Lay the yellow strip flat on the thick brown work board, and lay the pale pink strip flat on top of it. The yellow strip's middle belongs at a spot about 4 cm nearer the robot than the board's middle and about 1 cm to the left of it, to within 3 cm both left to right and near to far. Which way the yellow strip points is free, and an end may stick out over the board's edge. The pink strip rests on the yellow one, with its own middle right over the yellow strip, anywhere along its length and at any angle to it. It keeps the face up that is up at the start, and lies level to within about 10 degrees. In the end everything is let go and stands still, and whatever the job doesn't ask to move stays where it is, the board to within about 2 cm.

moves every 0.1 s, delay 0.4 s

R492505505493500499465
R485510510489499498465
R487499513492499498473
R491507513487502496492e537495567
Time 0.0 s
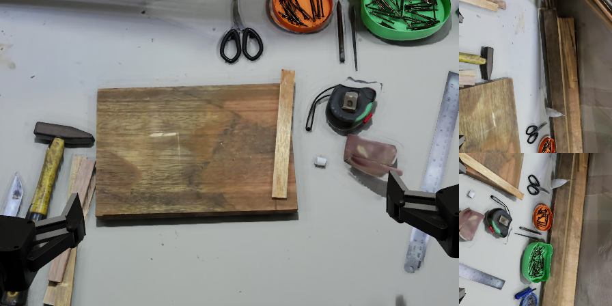C570 R556654302485561578598498520107e579645191 L444654295508560580600500490107e434646180

R484510518482502496500e527494579
R484508518483502496500e527490574
R479510522480503496500e528484579
R477515524477504495500e544467584
R482516519481503495500e541465569
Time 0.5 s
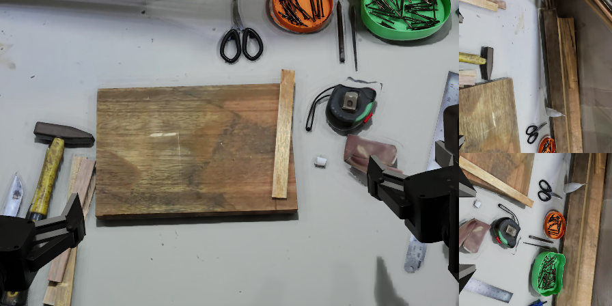C570 R549659305486571569598498521072e584646207 L444654295508560580600500490107e434646180

R486517517486502493500e529463558
R477515517486503496500
R483510515490502496500
R484511515491503497500
R479516516488505498500
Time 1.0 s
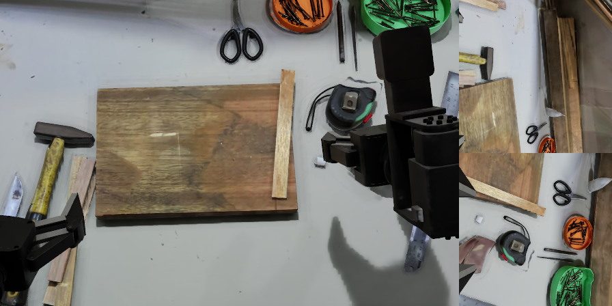C570 R538664313492587548599501516072e596636237 L444654295508560580600500490107e434646180

R483512514491504498500
R484515514492504499500
R482523513489507500500
R485518509490506500500e481488522
R490518507492505500500e488485520
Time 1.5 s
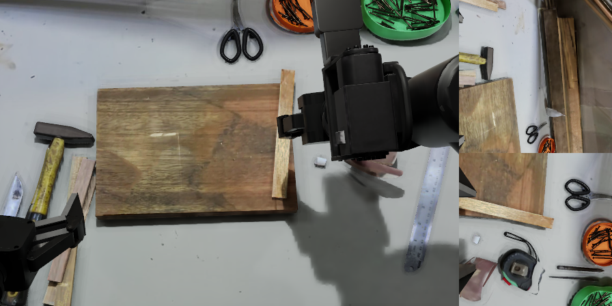C570 R527671320498596528600500509072e595624258 L444654295508560580600500490107e434646180

R496520509493505499500
R495520504493505499500
R495516503494504500500
R496513502496503501500e494490510
R499510501497503500500e499488509
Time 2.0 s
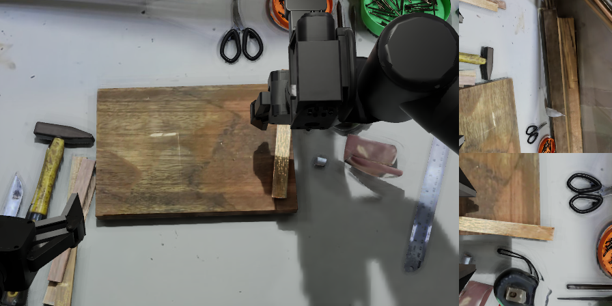C570 R520681325500599512600500499072e585620268 L444654295508560580600500490107e434646180

R504508502
R502507501499501499500
R499507500498501500500
R499506501e499493506
R499506500499501500500e500491506
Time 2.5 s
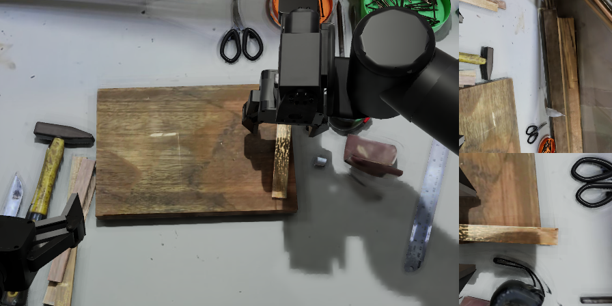C570 R518689325500600503600500493072e580617272 L444654295508560580600500490107e434646180

R503505502499501499500
R502504501
hold
hold
hold
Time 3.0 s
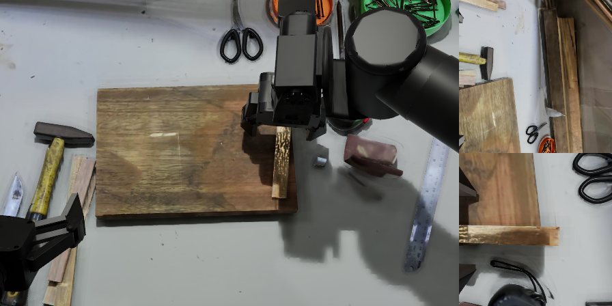C570 R518692325500600500600500491072e579616273 L444654295508560580600500490107e434646180

hold
R500499500500500500460
R500500500500500500460
R500500500500500500460
R500500500500500500460
R500500500500500500470
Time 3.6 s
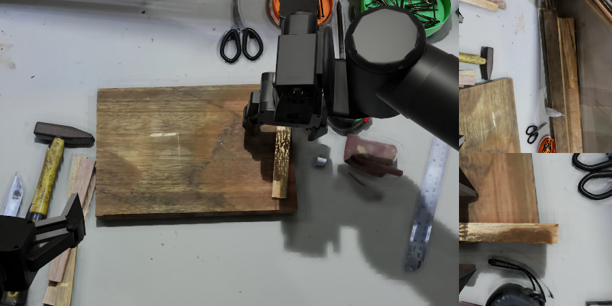C570 R518693326500600500600500490066e578615274 L444654295508560580600500490107e434646180

R500500500500500500480
R500500500500500500480
R500500500500500500480
R497488498
R493477497
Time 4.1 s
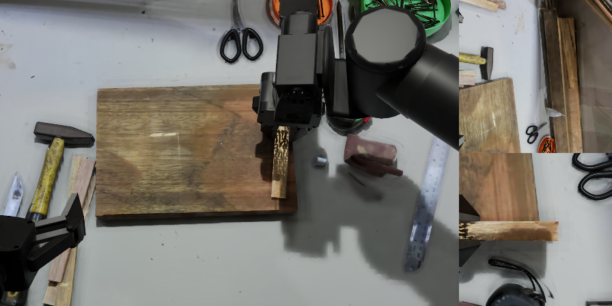C570 R518693326500600500600500490020e578615274 L444654295508560580600500490107e434646180

R481480495
R471489491
R467494487e489495506
R468498486e489493507
R470498489
R468499487
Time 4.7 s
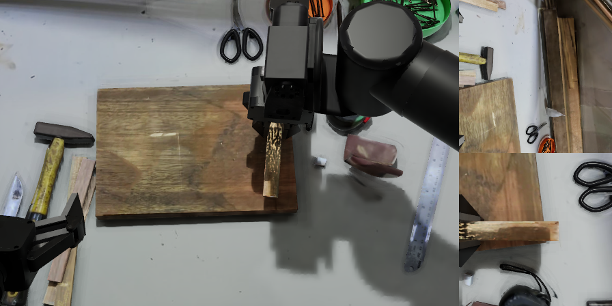C570 R513686324501600500599499490020e578615274 L444654295508560580600500490107e434646180

R469501487
R472504487e483495505
R476504488e486491507
R483501494
R488506496
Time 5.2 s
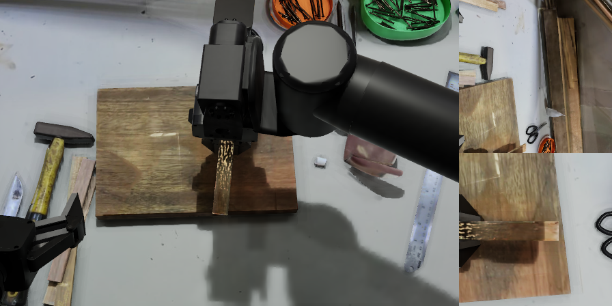C570 R497685317500600500600500490020e570614276 L444654295508560580600500490107e434646180

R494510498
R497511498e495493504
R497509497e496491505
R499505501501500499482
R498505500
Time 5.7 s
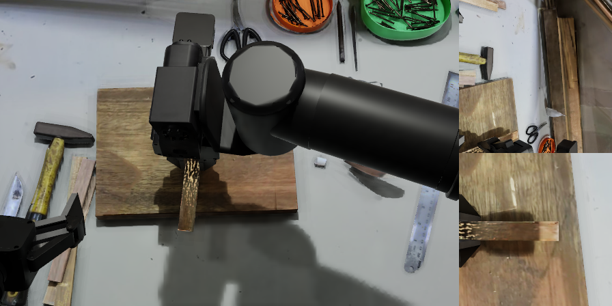C570 R487687313500600500600500491020e562612278 L444654295508560580600500490107e434646180

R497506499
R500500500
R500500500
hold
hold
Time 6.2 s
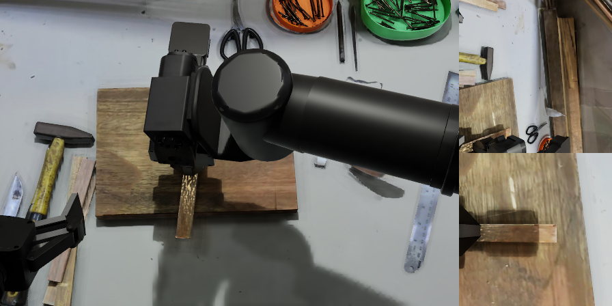C570 R485691312500600500600500490000e560611279 L444654295508560580600500490107e434646180

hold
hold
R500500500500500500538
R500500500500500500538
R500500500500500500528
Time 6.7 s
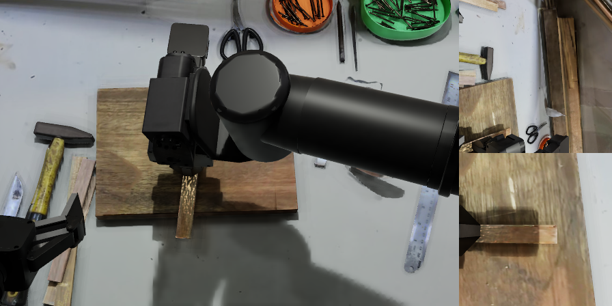C570 R485691312500600500600500490000e560611279 L444654295508560580600500490107e434646180

R500500500500500500509
hold
hold
hold
hold
R501501500
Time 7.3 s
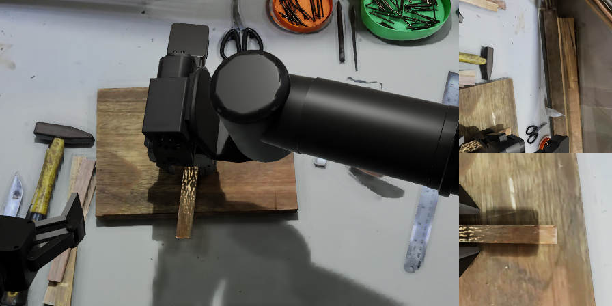C570 R485691312500600500600500490036e560611279 L444654295508560580600500490107e434646180

R503503499
R503505499
R502506499
R501504499e500495503
R501502499e501495503
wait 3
R500500500501500500463
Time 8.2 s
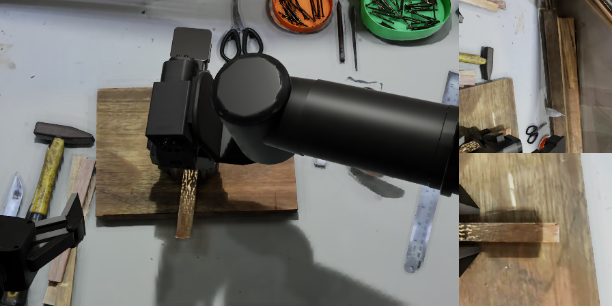C570 R485693312500600499600500490036e560611279 L444654295508560580600500490107e434646180

R500500500501501500463
R501501500500501500476
R501501500500500500480
R501501500500500500480
R501501500500500500480
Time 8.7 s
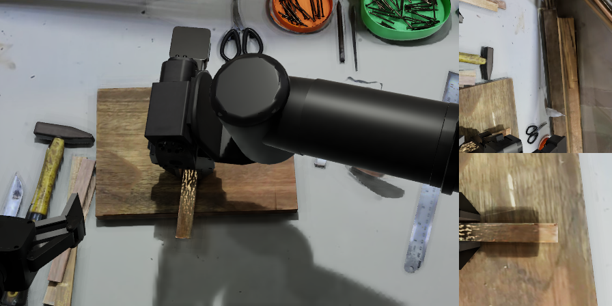C570 R485692312500600500600500490022e560610279 L444654295508560580600500490107e434646180

R501496498
R501491497
R500495497
R499500498
R500503497e499494503
R500506497e498494503
R501505501
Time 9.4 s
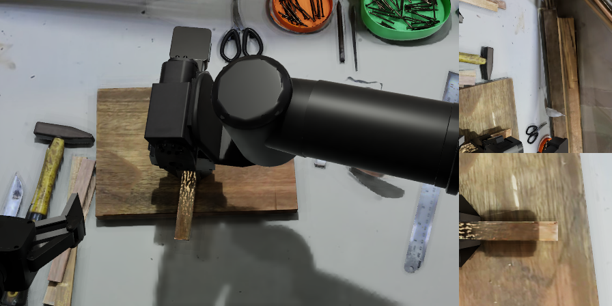C570 R485691311500600500599500490020e561610279 L444654295508560580600500490107e434646180

R500503500
hold
hold
hold
R500501500500500500522 L501507500492501501460
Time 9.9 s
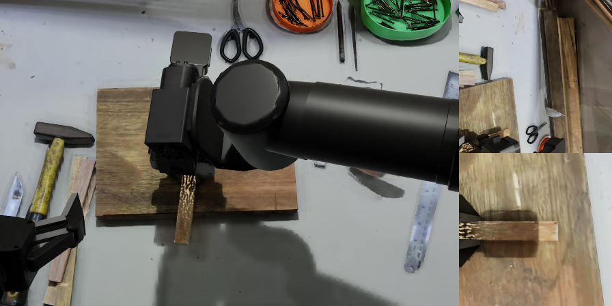C570 R485692310500600501599500490020e561609280 L444654295508560580600500490107e434646181

R500501500500500500522 L501514500487502502460
R500500500500500500518 L500501506492501501460
R500486500500500500505 L494511503486499503460e448490546
R501472500 L495518503480500503468e446486555
R508465502 L494521502478501503482e441478554
R515466502e522479507 L492522501477501504494e439472551
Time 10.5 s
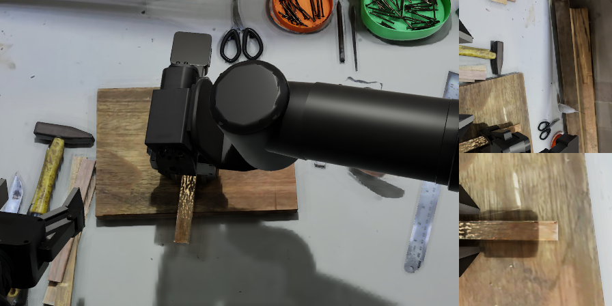C570 R485693310500600501599500490038e562608280 L446657294510567573599499487071e431647189

R518467501e523477507 L490523500476500504500e443467547
R511479502 L490517500484500504500e459473530
R518488501 L494515502490501504500
R529490499 L501515500489502502500
R536487501 L500516501488501503500e481479527
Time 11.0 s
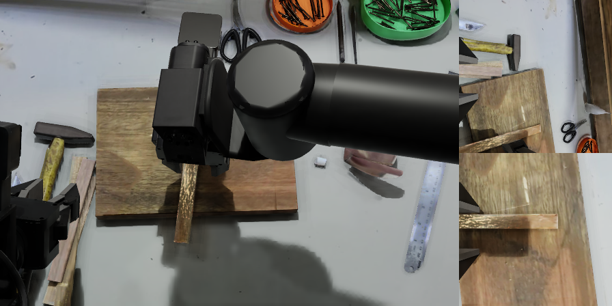C570 R489679309499600500599501490040e569603282 L447664295509583555599498486034e413642204

R521491500e519486499 L500510502492501502500e481479519
R522492500e519486498 L499510501492502502500
R531491499 L501514500489501502500
R537491500 L500516501488501503500e495485527
R522494499 L501510501493501502500e491483519
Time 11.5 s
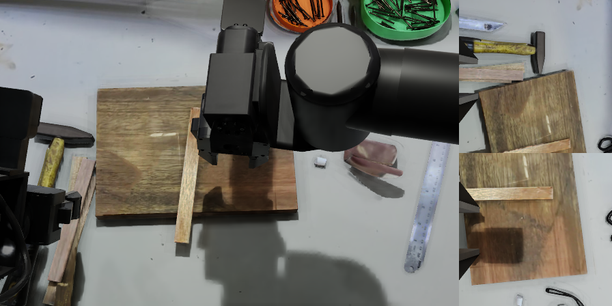C570 R500673309500600500599500490040e580598282 L446672295506593537599499485033e400632216

R522494499 L497509501493501503500
R527492498 L499513500490501502500
R529492500 L501513501490501502500
R522493500 L501510501492501502500e499486521
R512495500e508489497 L501505501496501501500e493483514
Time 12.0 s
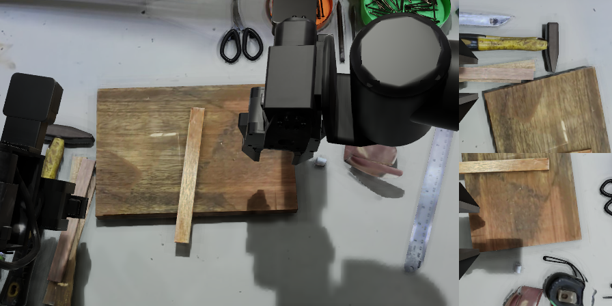C570 R514670310500600501599500489040e592593279 L446678295504598521599500483033e396625227

R510496500e506489498 L496504502498501502500
R512496501 L498506500497501501500
R513496500 L500506500497500501500
R509497499 L501504500498500501500e496487509
R508497500 L501503500498500500500e494484510
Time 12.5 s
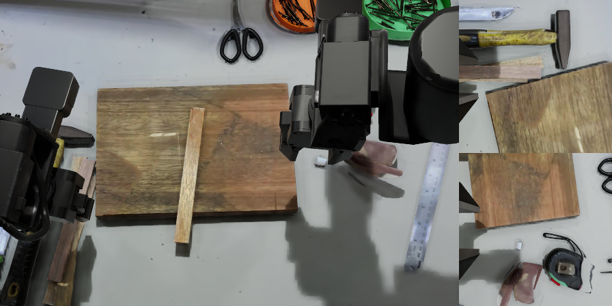C570 R525667309499600500599501490040e601589275 L446683295501600506598500482033e397620236

R507498500 L496501501
R506498500 L499502501499500501500
R506498500 L499503500498500501500
R506497500 L500503500e499491508
R504498500e502492500 L500502500e497489507
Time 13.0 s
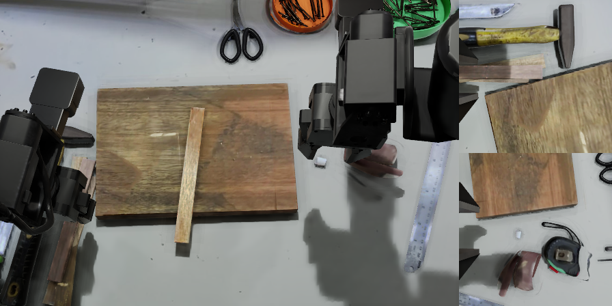C570 R531666309500600501599500490040e605587273 L446685294501600502598500481033e396616239

R501499500e500493501 L497500501
R501498501
hold
hold
hold
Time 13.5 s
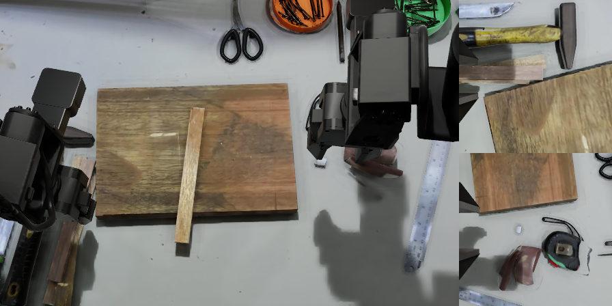C570 R533666309499600500599501490040e606585272 L446687294500600500598500481033e395614241

L497506497
L495512494499501500500
L495512493
L497510496
L498510497
L499508498
L500507498
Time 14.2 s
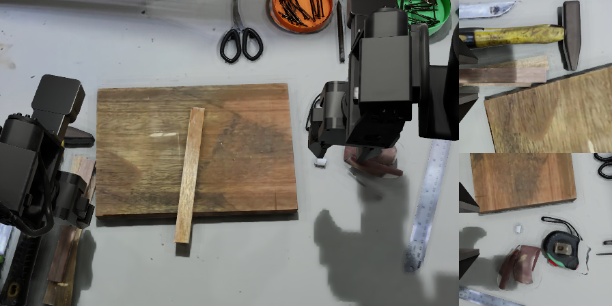C570 R533665309500600501599501490040e606585272 L444689293500600500598500480033e395614241

L501507499
L501507499
L501504499
L501503499
L501503500
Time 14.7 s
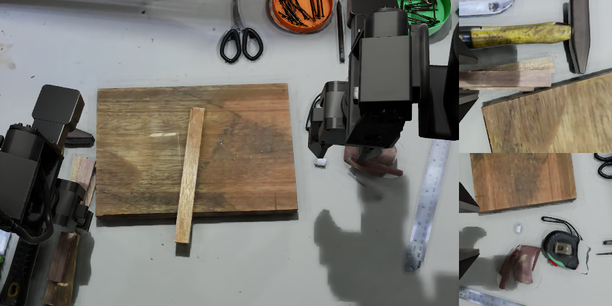C570 R533665309500600501599500490040e606585272 L443694292499600499598500480033e395615240

L501502500
hold
hold
hold
L500501499500500500467
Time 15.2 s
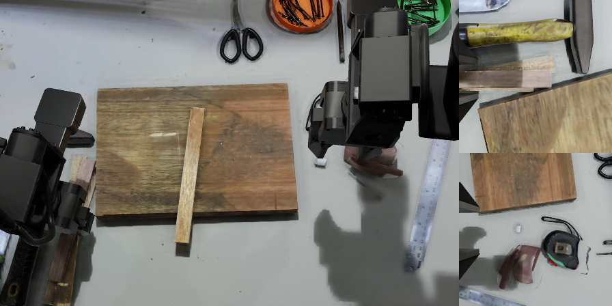C570 R533665309500600501599500490040e606585272 L443695292499600499598500480033e396616240

L500501499500500500467
L500500500500500500480
L500500500500500500482
L500500500500500500482
L500500500500500500482
hold
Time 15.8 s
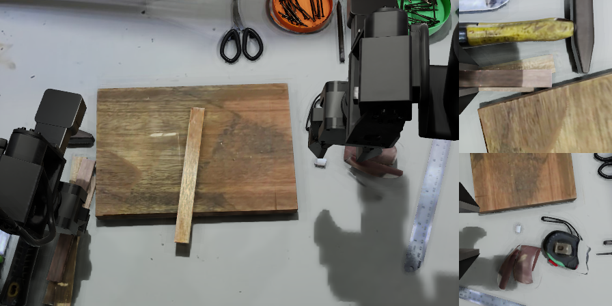C570 R533665309500600501599500490040e606585272 L443696292500600499598500480019e396616240

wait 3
L502487500
L503475501
L513474507
L524479511
L526485510
L527492511e511494519
L530498513e515494522
L531499512
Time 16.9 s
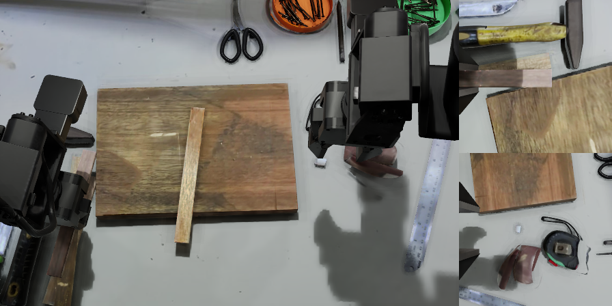C570 R533665309500600501599500490040e606585272 L447687293499600499598500481019e396614242

L531500512
L532500512
L531499512e520492521
L530500512e520489522
L526500513
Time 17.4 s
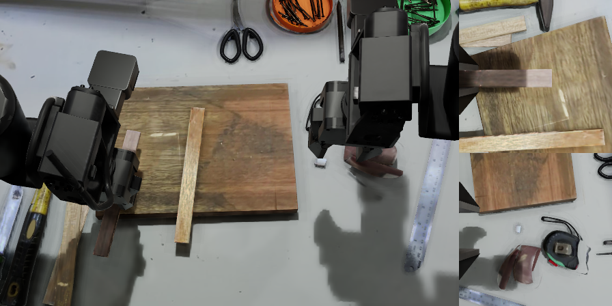C570 R533665309500600501599500490040e606585272 L462685299500600499598500481019e405613252

L525501509
L519501508
L512505505e510492510
L507509504e506491508
L503509503
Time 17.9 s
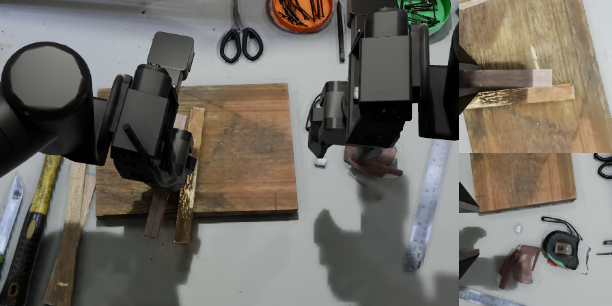C570 R533665309500600501599500490040e606585272 L478685305500600499598500480019e416612261

L503507502
L503506502
L503506501
L503506500
L502506500e502495503
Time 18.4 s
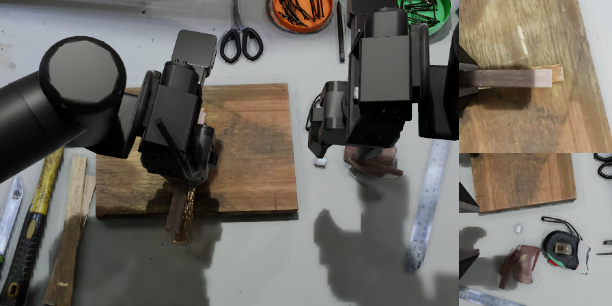C570 R533665309500600501599500490040e606585272 L484688308500600499598500480019e421611265

L501505500e500494503
L499503501
hold
hold
hold
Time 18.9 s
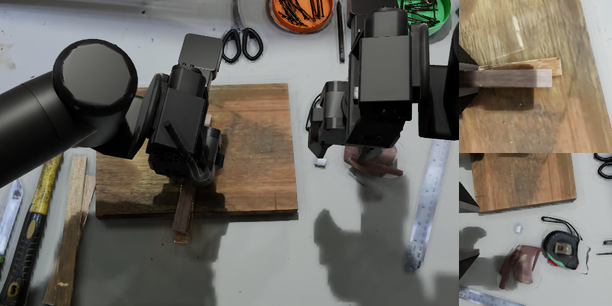C570 R533665309500600501599500490040e606585272 L485691308500600499598500480019e423610266

hold
L499501500500500500519
L499501500500500500519
L499500500500500500516
L500499500500500500505
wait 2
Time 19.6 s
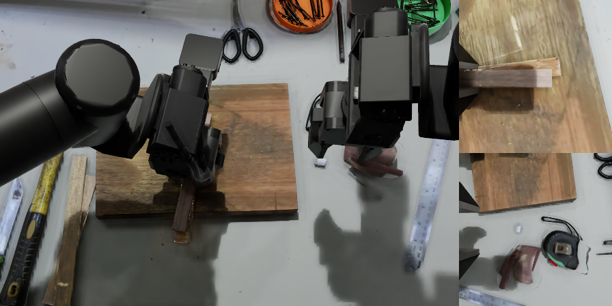C570 R533665309500600501599500490040e606585272 L485692308500600499598500480027e424610267

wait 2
L499489500
L499478500
L495466502
L491459500
L483460499
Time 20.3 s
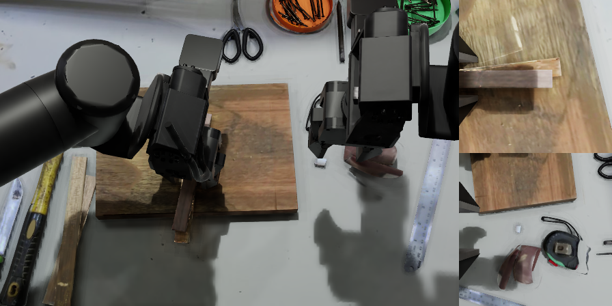C570 R533665309500600501599500490040e606585272 L485691308500600499598500480038e423609266

L478463497e472471497
L476471497e473470496
L475477497
L486488497
L496496500
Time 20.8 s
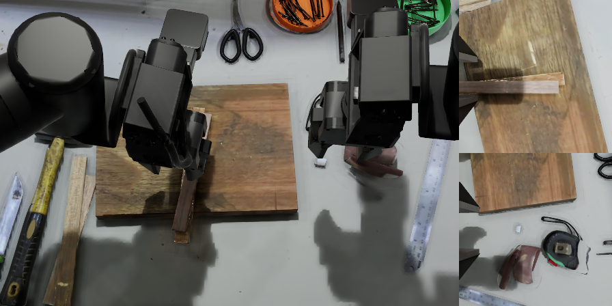C570 R533665309500600501599500490040e606585272 L480674306500600498598500480038e415603266

hold
hold
hold
hold
hold
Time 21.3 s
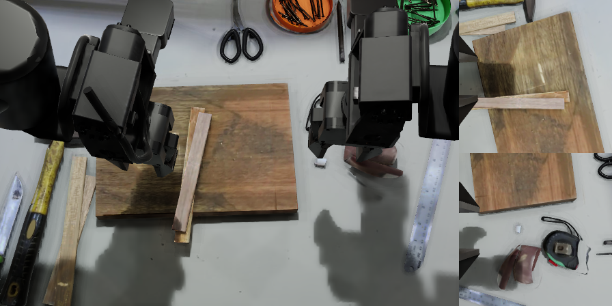C570 R533665309500600501599500490040e606585272 L473667305500600499598500481038e407596264

hold
hold
hold
hold
hold
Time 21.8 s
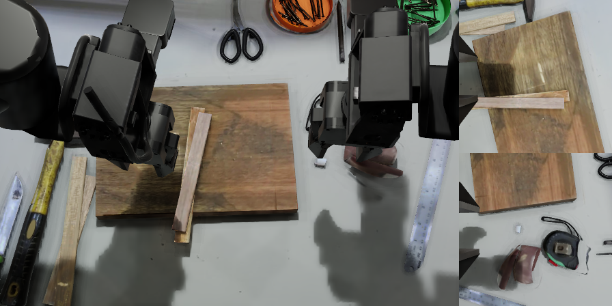C570 R533665309500600501599500490040e606585272 L473667305500600499598500480038e407596264

hold
hold
hold
hold
hold
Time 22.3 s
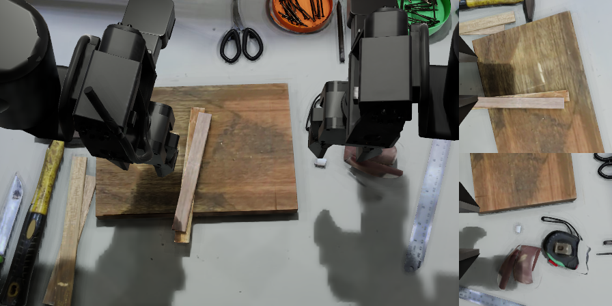C570 R533665309500600501599500490040e606585272 L473667305500600499598500480038e407596264

done
